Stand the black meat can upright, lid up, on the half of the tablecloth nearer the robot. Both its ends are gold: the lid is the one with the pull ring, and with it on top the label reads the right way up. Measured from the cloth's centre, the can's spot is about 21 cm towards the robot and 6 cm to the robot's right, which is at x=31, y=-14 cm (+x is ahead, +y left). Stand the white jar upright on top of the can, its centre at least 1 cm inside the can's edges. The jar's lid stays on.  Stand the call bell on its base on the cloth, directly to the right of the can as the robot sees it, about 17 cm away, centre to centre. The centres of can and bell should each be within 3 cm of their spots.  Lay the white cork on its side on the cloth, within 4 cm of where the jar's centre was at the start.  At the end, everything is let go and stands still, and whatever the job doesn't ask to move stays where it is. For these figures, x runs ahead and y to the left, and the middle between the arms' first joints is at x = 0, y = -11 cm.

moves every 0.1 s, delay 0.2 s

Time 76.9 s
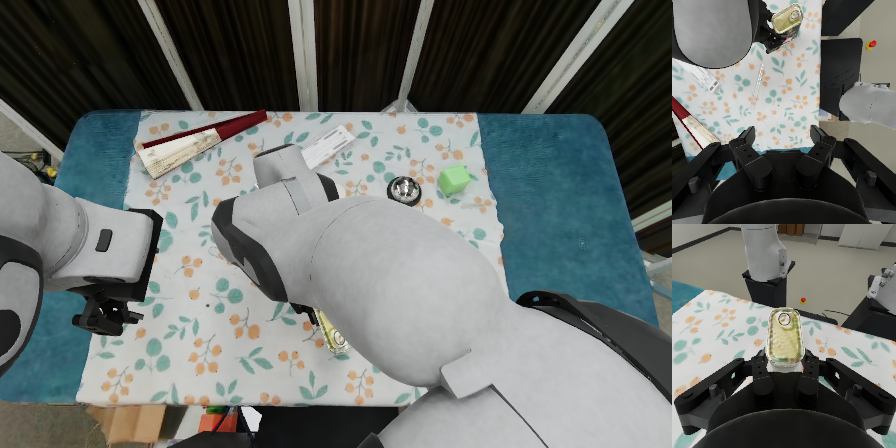C568 R499684276526571434406502465048e525557240 L435626281502600501494501400085e426542162

R495498495499503502490
R495495495498503502490
R495495495498503502490
R495495495498503502490
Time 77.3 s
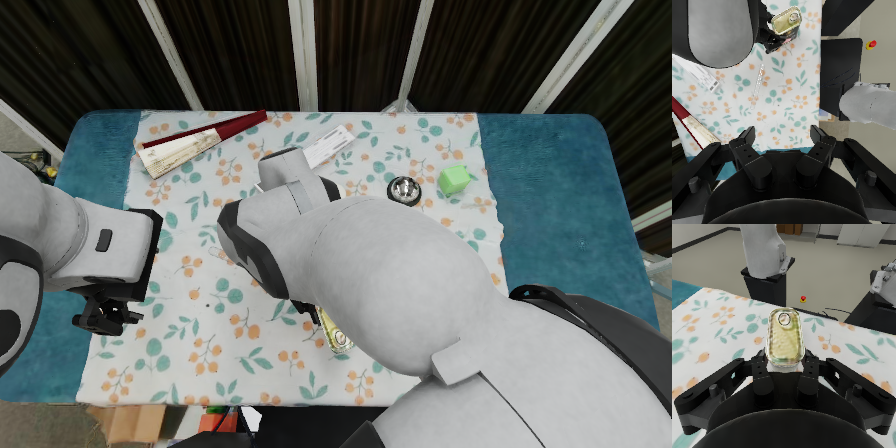C568 R500686277525571434406502466048e525559241 L435626281502600501494501400085e426542162

R495495495498503502490
R495494495498503502490
R497494496
R499494497
R501494498
R502494498
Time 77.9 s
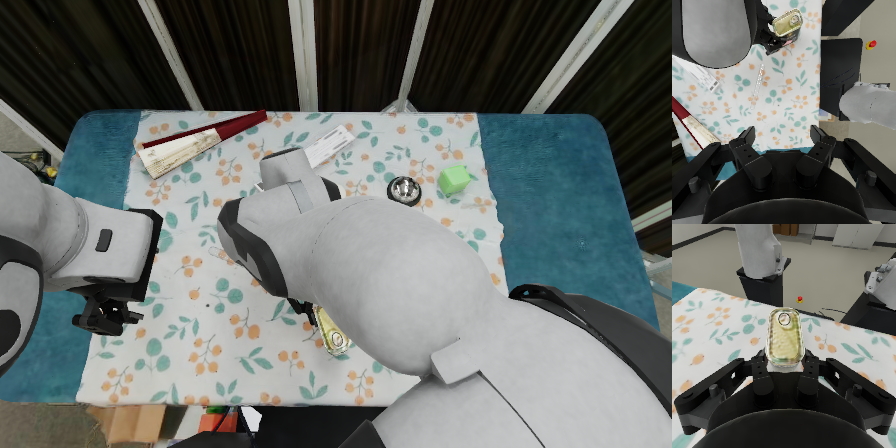C568 R498686276522571433405500468048e525559241 L435626281502600501494501400085e426542162

R502494498
R501494498
R501495498
R501496499
R501498499
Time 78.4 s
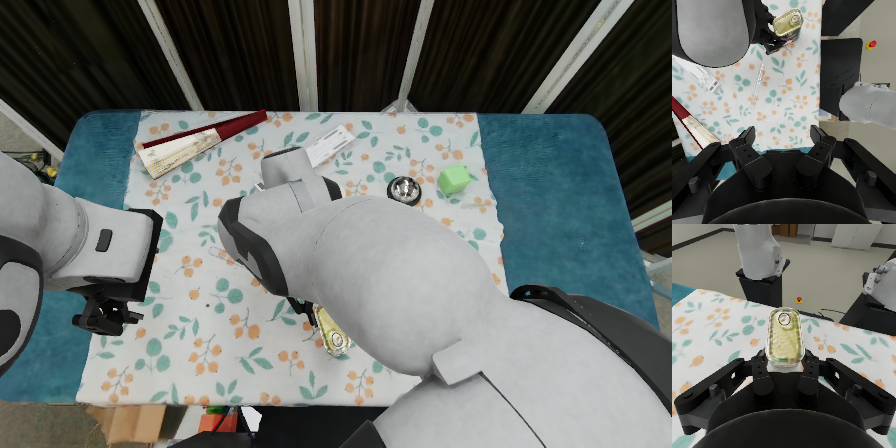C568 R498685276522570433405500469048e525558240 L435626281502600501494501400085e426542162

hold
hold
hold
hold
